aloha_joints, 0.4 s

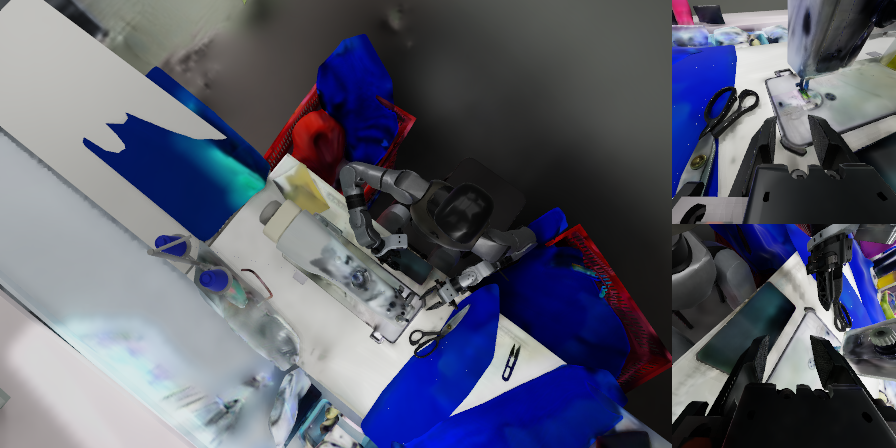R joints -22 -60 39 -30 -1 -10 49, 153 -21 78, -7 79 -62, 72 46 51, 45. L joints 33 32 -9 -42 -19 16 -1, 205 127 58, 87 -30 -40, -32 -95 0, 34. Camera 373 -112 1451, -14 -11 -98, -62 79 0
[0.584, 0.556, -0.153, -0.739, -0.326, 0.271, -0.012, 0.41, -0.382, -1.047, 0.680, -0.522, -0.022, -0.168, 0.862, 0.54]

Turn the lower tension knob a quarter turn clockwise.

[0.861, 0.685, 0.198, -0.637, -0.532, -0.013, -0.323, 0.43, -0.454, -1.072, 0.650, -0.532, -0.147, -0.273, 0.859, 0.49]
